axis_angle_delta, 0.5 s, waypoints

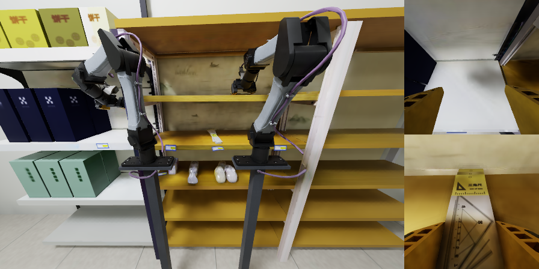R 326 -230 278, 85 1 -53, 1 -100 0, 74. L 272 510 209, 83 0 -56, 1 -100 1, 93. Camera -445 -4 264, 95 2 -31, 1 -100 -2

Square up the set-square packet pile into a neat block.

right position: -1.2 -0.1 0.2; rotation: -0.04 -0.03 -1.00 0.5; gripper: 9.3
left position: 0.0 0.0 0.0; gripper: 9.3
